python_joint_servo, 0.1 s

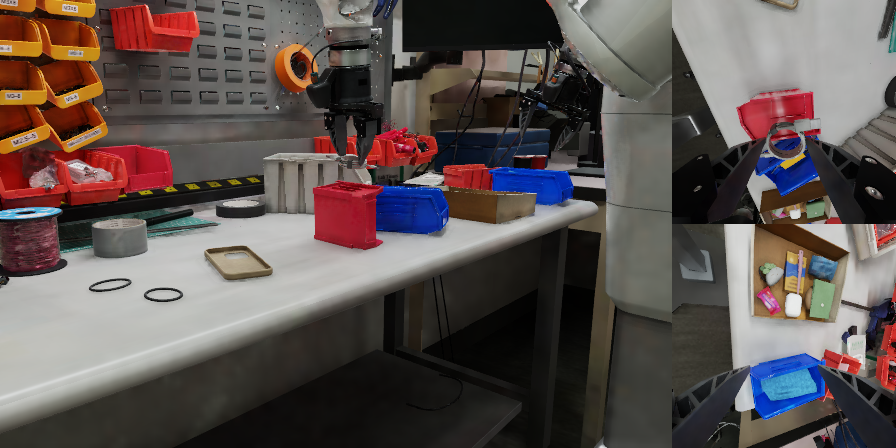R joints 96 -63 -130 -105 49 -25 39, 336 -499 161, 34 0 -94, 94 -2 34, 82. L joints -47 -77 51 -77 113 -16 64, 478 33 151, 8 -16 -98, 96 -25 11, 48. Camera -127 840 239, 61 -76 -20, -78 -63 0
right.servo_j([1.667, -1.095, -2.277, -1.833, 0.858, -0.442, 0.685])
right.gripper.move(0.082)
left.servo_j([-0.819, -1.347, 0.885, -1.349, 1.973, -0.281, 1.121])
left.gripper.move(0.048)

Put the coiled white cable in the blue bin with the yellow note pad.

right.gripper.move(0.083)
left.servo_j([-0.796, -1.422, 0.847, -1.295, 1.903, -0.387, 1.114])
left.gripper.move(0.034)
